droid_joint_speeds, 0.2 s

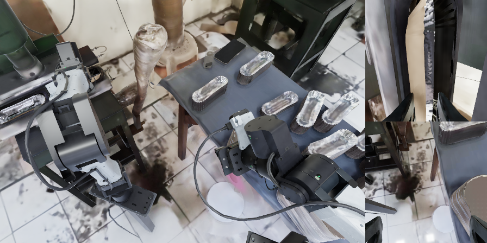R joints 58 59 61 -48 7 7, 174 -21 244, 47 52 -72, 74 -67 0, 83. L joints 44 83 57 -23 -9 -100, 266 549 149, 36 56 -75, 41 62 67, 22. Camera -120 1 790, 49 19 -85, 36 -93 0

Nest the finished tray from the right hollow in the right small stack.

[0.00, 0.00, 0.00, 0.00, 0.00, 0.00, 0.15, 0.00, 0.01, 0.03, -0.03, -0.01, 0.02, 0.78]
